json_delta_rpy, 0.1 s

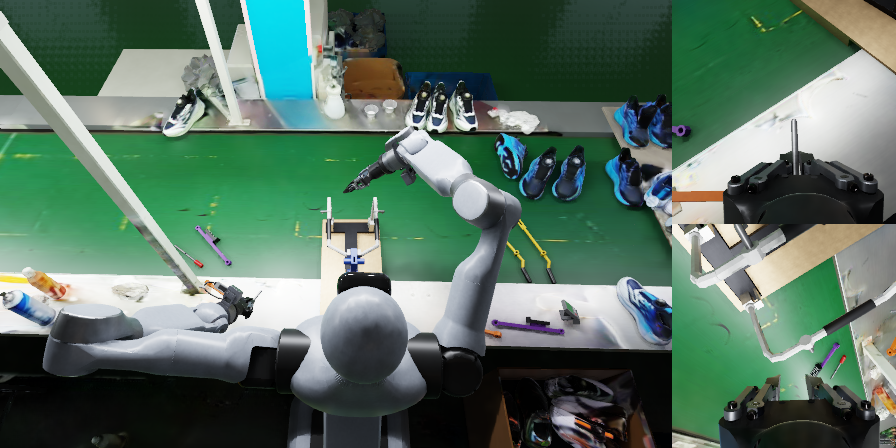R 608 29 307, 1 67 -74, -88 36 32, 29. L 282 347 93, 52 -17 -83, -52 -84 -15, 8. Camera -192 33 1330, 54 2 -84, 3 -100 -1

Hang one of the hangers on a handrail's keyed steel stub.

{"left": {"position": {"x": 8.1, "y": -12.8, "z": 3.1}, "rotation": {"roll": 0.7, "pitch": -1.2, "yaw": -3.1}, "grip": 0.00}}
